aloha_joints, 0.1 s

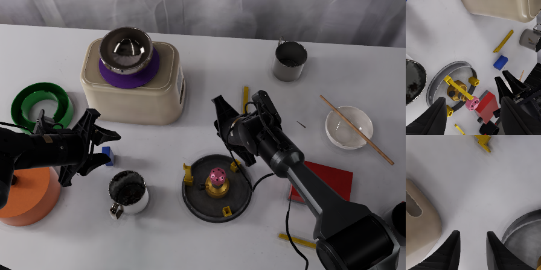R joints 25 119 -93 3 40 85, 440 -14 109, 42 27 -87, -69 -52 -50, 23. L joints 10 84 -58 -52 60 -15, 338 219 209, 41 -58 -71, 62 -39 68, 47. Camera 5 6 981, 43 3 -90, 7 -100 0
[0.170, 1.460, -1.016, -0.899, 1.048, -0.267, 0.48, 0.438, 2.079, -1.631, 0.044, 0.691, 1.480, 0.23]

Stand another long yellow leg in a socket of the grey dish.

[0.170, 1.460, -1.016, -0.899, 1.048, -0.267, 0.48, 0.447, 2.120, -1.674, -0.147, 0.653, 1.419, 0.27]
